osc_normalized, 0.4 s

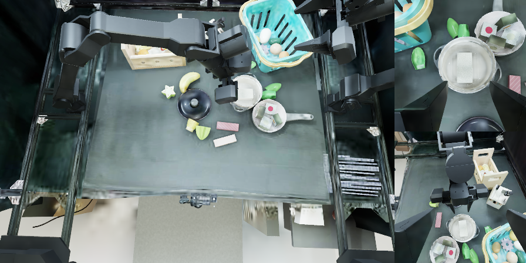R 34 -185 365, 8 76 -64, 99 -12 -1, 86. L 33 -84 135, 4 -53 -85, -100 -1 -4, 48. Camera -294 29 766, 25 0 -97, 0 -100 0

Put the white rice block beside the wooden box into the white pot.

done
